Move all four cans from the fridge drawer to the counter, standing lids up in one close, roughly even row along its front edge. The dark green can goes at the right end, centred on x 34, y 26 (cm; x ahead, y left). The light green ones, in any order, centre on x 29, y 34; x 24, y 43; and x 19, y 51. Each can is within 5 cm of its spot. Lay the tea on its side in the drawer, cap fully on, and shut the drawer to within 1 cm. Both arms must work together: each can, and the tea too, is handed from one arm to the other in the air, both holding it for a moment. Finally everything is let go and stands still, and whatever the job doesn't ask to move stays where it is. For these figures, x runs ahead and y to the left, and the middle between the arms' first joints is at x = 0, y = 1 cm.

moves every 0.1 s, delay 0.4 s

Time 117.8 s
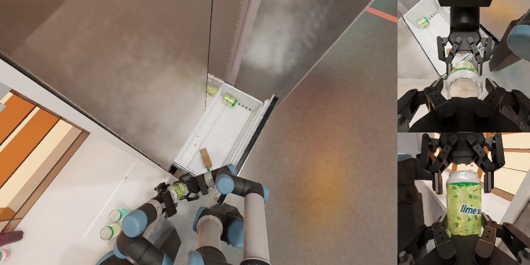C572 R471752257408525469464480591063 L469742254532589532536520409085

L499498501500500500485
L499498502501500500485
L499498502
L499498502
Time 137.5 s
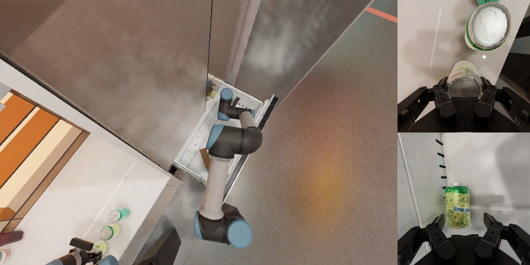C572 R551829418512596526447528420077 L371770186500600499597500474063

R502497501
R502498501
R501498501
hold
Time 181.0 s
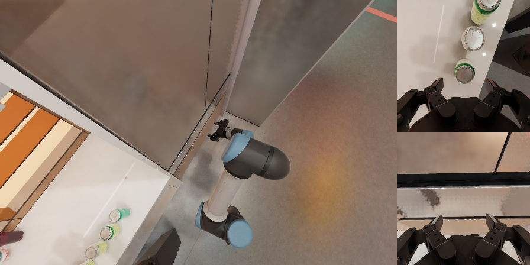C572 R519804357436567537550500586085 L359747166501600499596499473085

hold
hold
hold
hold
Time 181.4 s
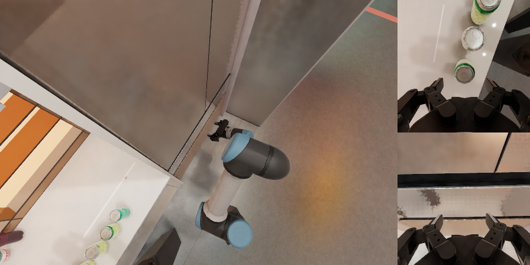C572 R519804357436567537550500586085 L359747166501600499596499473085

done
